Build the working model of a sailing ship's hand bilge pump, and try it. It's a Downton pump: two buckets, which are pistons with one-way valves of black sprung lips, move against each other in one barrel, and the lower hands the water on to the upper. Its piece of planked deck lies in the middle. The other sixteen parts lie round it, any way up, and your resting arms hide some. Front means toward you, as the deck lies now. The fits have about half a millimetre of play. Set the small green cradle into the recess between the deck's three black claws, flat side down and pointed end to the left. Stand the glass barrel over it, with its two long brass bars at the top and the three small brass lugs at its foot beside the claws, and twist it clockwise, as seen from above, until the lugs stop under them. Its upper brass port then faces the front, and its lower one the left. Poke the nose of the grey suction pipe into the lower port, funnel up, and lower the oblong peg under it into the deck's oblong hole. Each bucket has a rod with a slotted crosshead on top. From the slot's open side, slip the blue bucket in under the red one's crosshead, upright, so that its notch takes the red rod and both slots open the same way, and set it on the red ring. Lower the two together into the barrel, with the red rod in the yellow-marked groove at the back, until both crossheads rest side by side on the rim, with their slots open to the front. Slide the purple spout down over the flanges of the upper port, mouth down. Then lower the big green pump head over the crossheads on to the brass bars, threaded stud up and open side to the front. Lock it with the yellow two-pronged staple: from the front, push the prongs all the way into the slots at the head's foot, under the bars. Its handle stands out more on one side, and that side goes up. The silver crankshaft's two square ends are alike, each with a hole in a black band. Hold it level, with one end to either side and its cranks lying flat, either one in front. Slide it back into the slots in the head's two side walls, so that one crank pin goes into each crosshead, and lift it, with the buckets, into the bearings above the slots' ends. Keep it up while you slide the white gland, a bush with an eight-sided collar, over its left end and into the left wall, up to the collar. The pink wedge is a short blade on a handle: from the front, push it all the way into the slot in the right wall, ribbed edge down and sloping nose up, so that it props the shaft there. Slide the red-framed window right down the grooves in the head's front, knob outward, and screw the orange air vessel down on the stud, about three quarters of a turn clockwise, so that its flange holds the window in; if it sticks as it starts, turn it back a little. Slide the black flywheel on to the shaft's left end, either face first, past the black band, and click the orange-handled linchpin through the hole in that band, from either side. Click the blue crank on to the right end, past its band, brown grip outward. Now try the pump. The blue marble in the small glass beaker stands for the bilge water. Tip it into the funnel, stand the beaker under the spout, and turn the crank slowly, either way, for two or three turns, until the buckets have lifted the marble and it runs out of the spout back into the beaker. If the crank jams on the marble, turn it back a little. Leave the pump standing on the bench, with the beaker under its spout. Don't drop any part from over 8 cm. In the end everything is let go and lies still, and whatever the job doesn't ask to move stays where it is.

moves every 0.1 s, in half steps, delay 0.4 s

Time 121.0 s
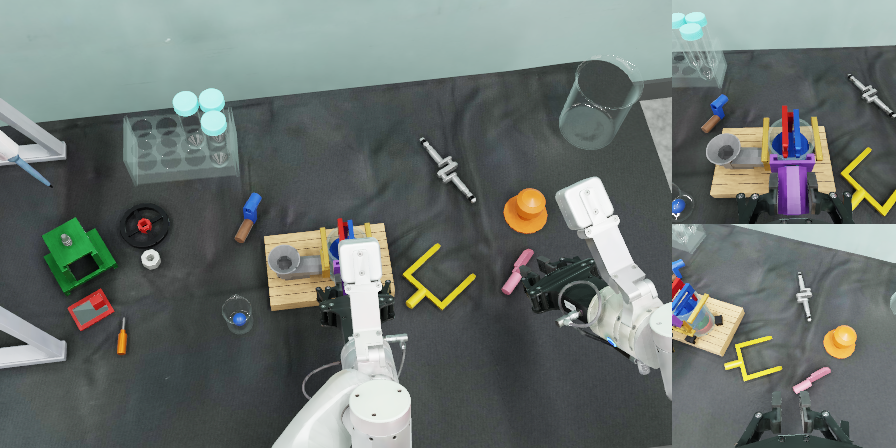C564 R559730348467570563589499546018e642674257 L505745351491555583599500511026e457733245

L501504506
L501506506
L501506504e511502496
L502506502e513504494
L500508500
L498506500
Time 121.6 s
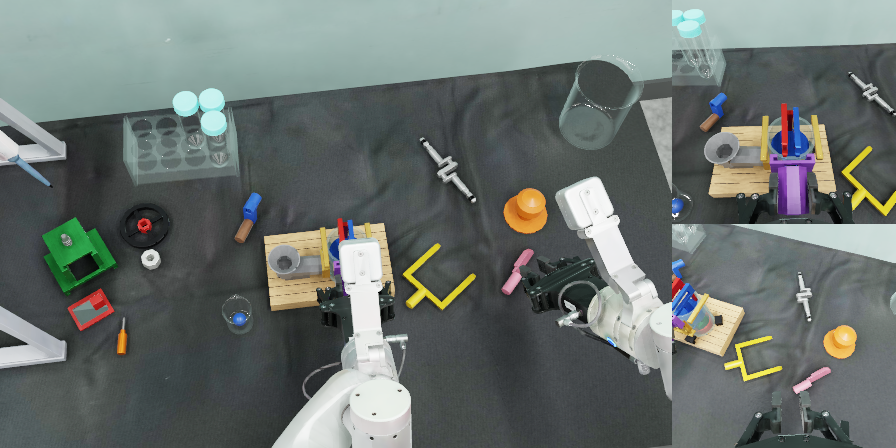C564 R559730348467570563589499546018e642674257 L505746352491555583599500511026e457733245

L498506500
L498508500
L498508500
L498508500
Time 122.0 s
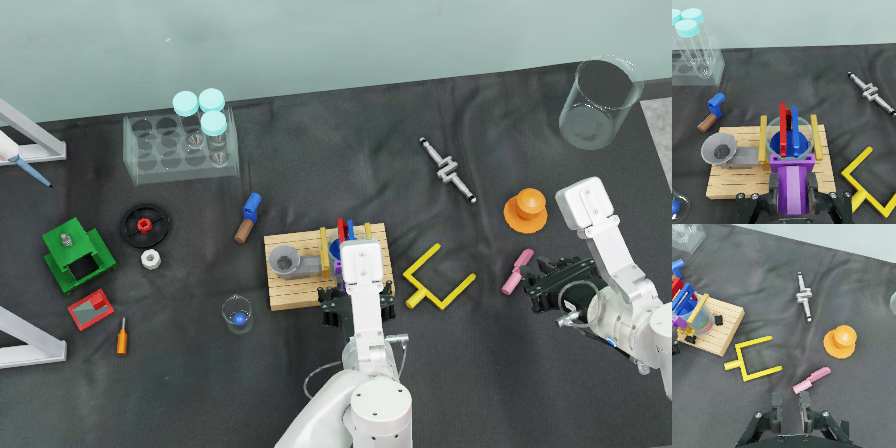C564 R559730348467570563589499546018e642674257 L505747352491555583599500511026e458733244

L498506500
hold
hold
hold
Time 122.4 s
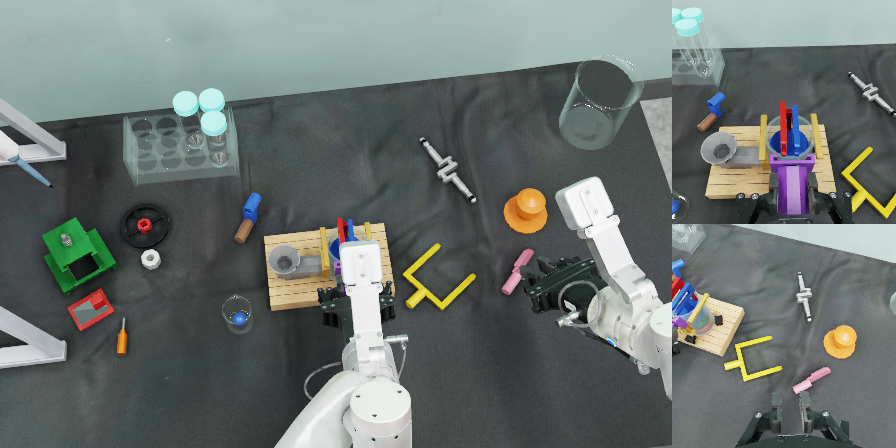C564 R559730348467570563589499546018e642674257 L505748352491555583599500511026e458733244

L500508502
L500516502500498500490
L500518500
L500518500
L500512500
L500514500
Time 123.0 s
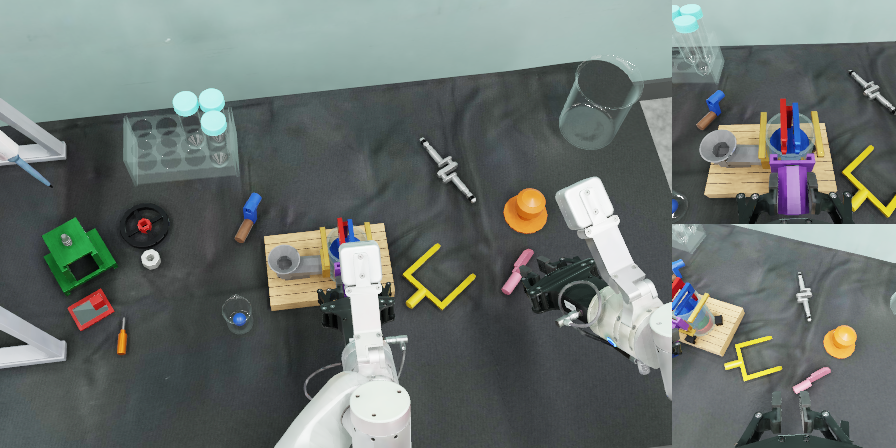C564 R559730348467570563589499546018e642674257 L505749352491555583599500511026e458733244

L500516500
L500516500
L500516500
L498516498
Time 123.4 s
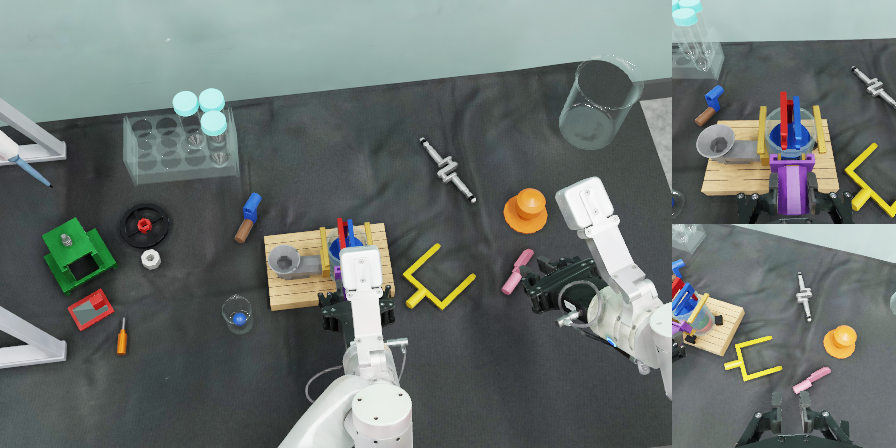C564 R559730348467570563589499546018e642674257 L505752352490555583599500512026e458733243

L498516498
L498516498
L498516498
L498516498
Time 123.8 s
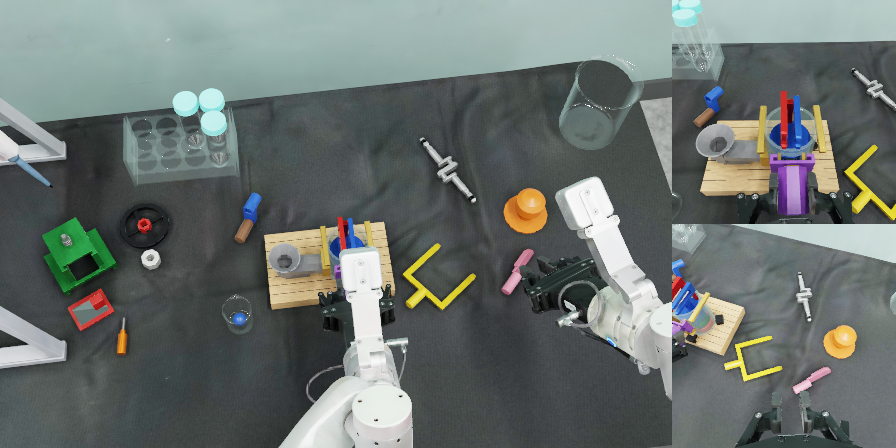C564 R559730348467570563589499546018e642674257 L506752353490554584599499512026e458733243

L498516498
L498516498
L498516498
L498516498
L498516498
L498516498
L498516498
L498516498
L498512498497500504490
L498506500
L498502500
L498498502499498504490
L500500502
hold
L500500502
L500500500
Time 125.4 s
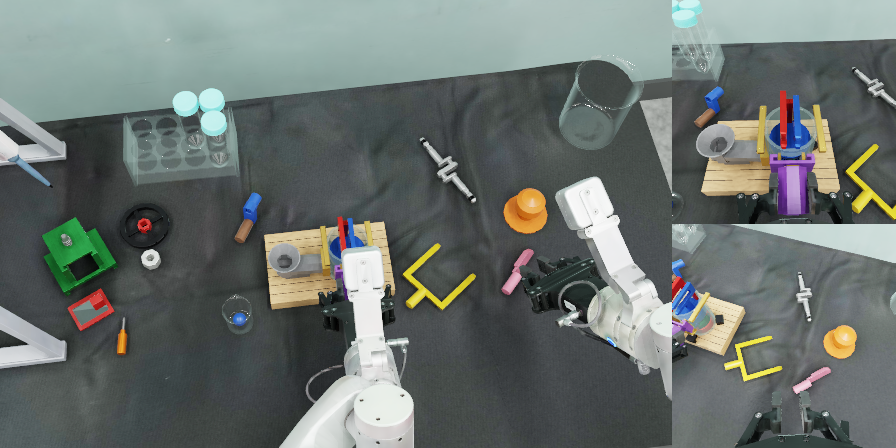C564 R559730348467570563589499546018e642674257 L505752353489554583599501513026e458733244

hold
L500502500
L498502500
hold
L498502502
L498502502
hold
L500502502
hold
L500504500
hold
L498504500
L498506500
L498510500
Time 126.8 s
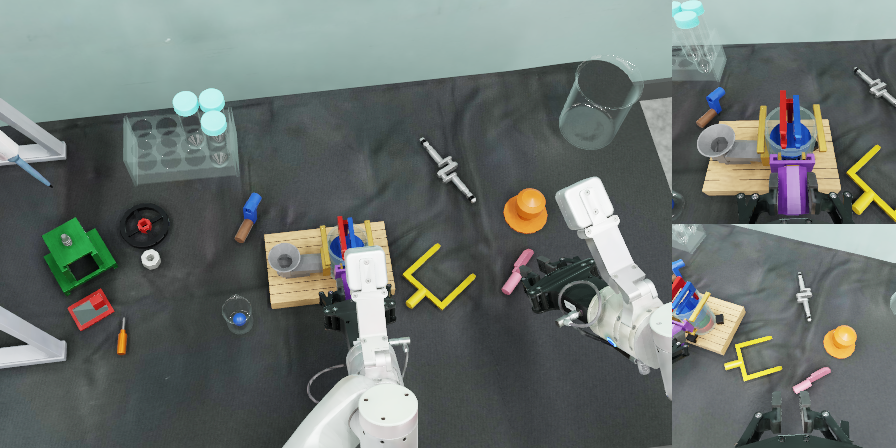C564 R559730348467570563589499546018e642674257 L506752353488554584599502513026e458733244

L498512500
L498514498
L498514498
L498514498
L498514498
L499514496
L499514496
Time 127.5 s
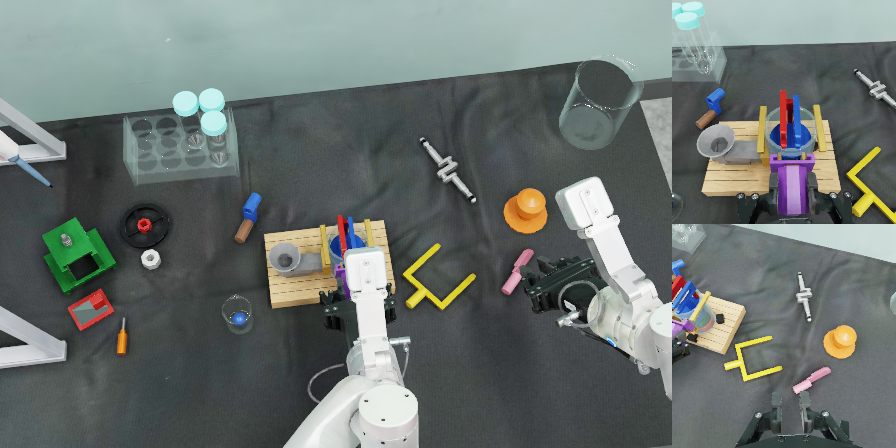C564 R559730348467570563589499546018e642674257 L506752353488553584599501513026e458733244

L499514496
L499514496
L499514496
L499514496
L499514496
L499514496
L499514496
L499514496
L498510498
L498506500
L500502500496500499490
L500498500
hold
L502498500
L500498500
hold
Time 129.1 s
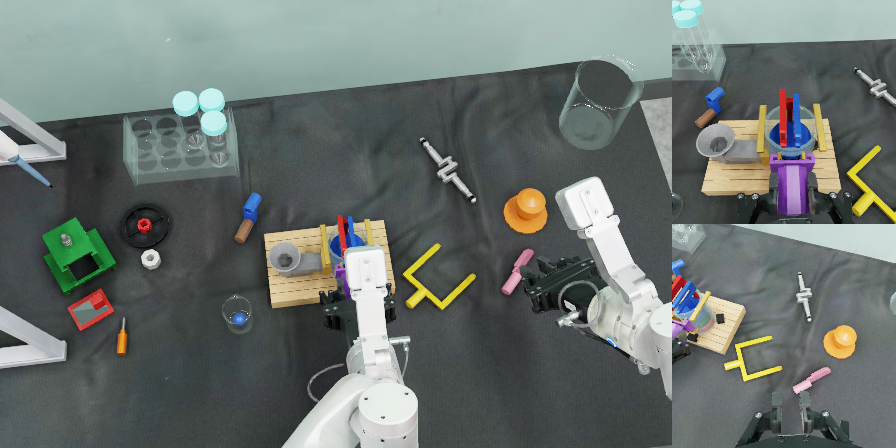C564 R559730348467570563589499546018e642674257 L506753353488554583599502513026e459733244

hold
L498498500
L498498502
L497500504
L500500502
L502500502
hold
L502500500
hold
L500500498
hold
L498500498
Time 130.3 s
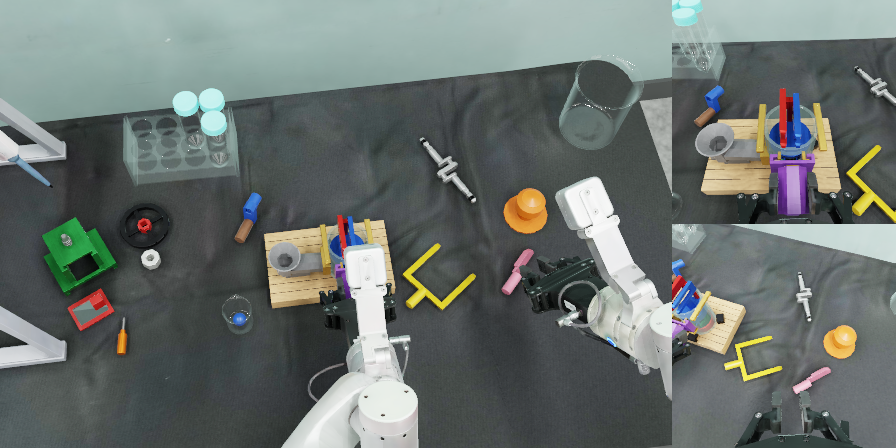C564 R559730348467570563589499546018e642674257 L506753353488554583599501513026e459733244

hold
L498500500
L498500502
L500500502
L500502502
L502502502
hold
L500500500
L500502500
L500504500
L500508500
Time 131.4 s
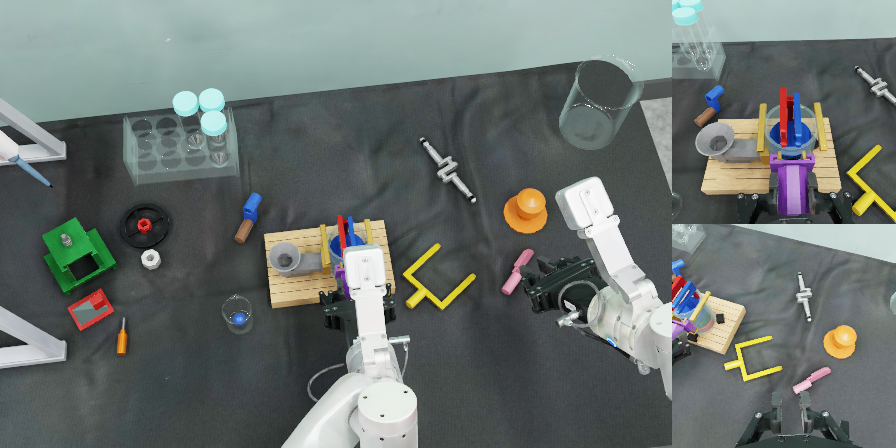C564 R559730348467570563589499546018e642674257 L506753353488554583599501513026e459733244

L500510500
L500508500
L500506500
L500504500
L500504500
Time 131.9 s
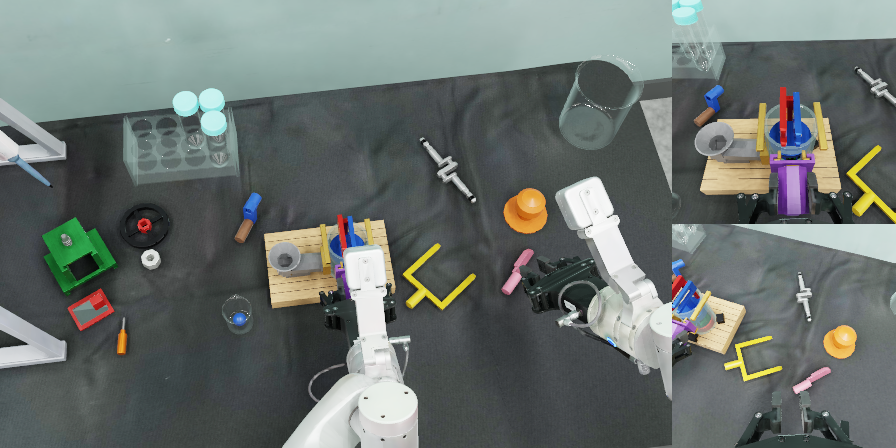C564 R559730348467570563589499546018e642674257 L506753353488554583599501514026e459733244

L500504500
L500504500
L500504500
L500504500
L500504500
L500504500
L500504500
L500504500
L500504500
L500504500500500500529
L500504500500500500529
L498504498500500500525
L500502498500500500507
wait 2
